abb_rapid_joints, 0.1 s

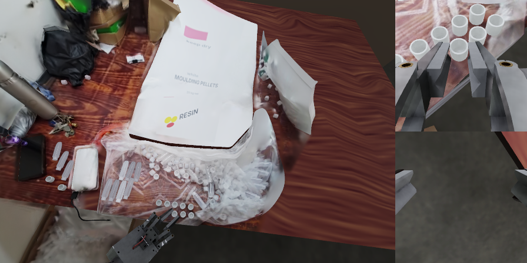R joints 135 -26 -88 -123 83 131 13, 312 -481 148, 29 -4 -96, 60 -77 21, 83. L joints 15 100 27 -40 -58 18 -54, 544 -108 24, 47 -56 -68, -76 -65 1, 17. Camera 527 -132 651, 46 -12 -88, -8 -99 9
T_ROB_R: MoveAbsJ [135.0,-26.2,-88.1,-122.9,83.0,130.6,13.1], vmax, fine, tool0;
T_ROB_R: g_MoveTo 82.6;
T_ROB_L: MoveAbsJ [15.1,100.4,27.0,-39.8,-58.2,18.1,-53.6], vmax, fine, tool0;
T_ROB_L: g_MoveTo 17.5;

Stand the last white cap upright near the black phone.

T_ROB_L: MoveAbsJ [13.0,95.9,22.7,-48.7,-50.7,22.5,-58.4], vmax, fine, tool0;
T_ROB_L: g_MoveTo 11.5;
